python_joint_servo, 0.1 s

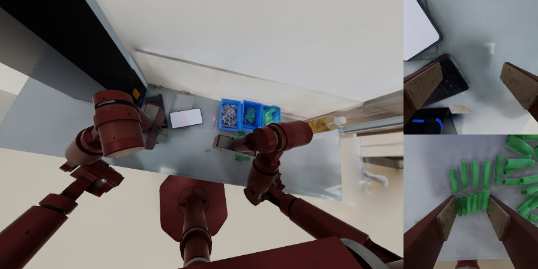R joints 151 -109 -102 -113 -18 137 25, 411 -171 16, 0 0 -100, -34 -94 0, 36. L joints 4 105 -34 -94 -38 127 35, 501 116 46, 0 0 -100, -93 37 0, 74. Base. Head -8 80. Camera 396 -12 531, 17 -11 -98, -10 -99 9
right.servo_j([2.643, -1.895, -1.786, -1.969, -0.312, 2.391, 0.438])
right.gripper.move(0.036)
left.servo_j([0.062, 1.835, -0.597, -1.639, -0.669, 2.216, 0.613])
left.gripper.move(0.074)
base.move(0.000, 0.000, 0.000)
head.move(-0.139, 1.394)

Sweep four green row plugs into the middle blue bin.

right.servo_j([2.714, -1.890, -1.774, -2.005, -0.317, 2.472, 0.384])
right.gripper.move(0.029)
